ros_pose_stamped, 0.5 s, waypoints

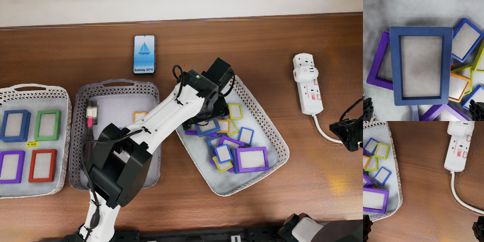R 241 -373 262, 53 23 -82, 25 -96 -11, 88. L 342 -49 90, 13 -13 -98, 24 -96 16, 83. Camera 16 28 905, 36 -1 -93, -4 -100 -1
right_pose: {position: {x: 0.2411, y: -0.3726, z: 0.2615}, orientation: {x: -0.948, y: -0.103, z: -0.287, w: 0.090}}
right_gripper: {position: 0.0876}
left_pose: {position: {x: 0.3415, y: -0.0488, z: 0.0904}, orientation: {x: 0.988, y: 0.123, z: 0.055, w: 0.075}}
left_gripper: {position: 0.0830}

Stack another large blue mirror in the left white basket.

right_pose: {position: {x: 0.2412, y: -0.3726, z: 0.2615}, orientation: {x: -0.948, y: -0.102, z: -0.287, w: 0.089}}
left_pose: {position: {x: 0.3511, y: -0.0540, z: 0.0398}, orientation: {x: 0.988, y: 0.136, z: 0.056, w: 0.042}}
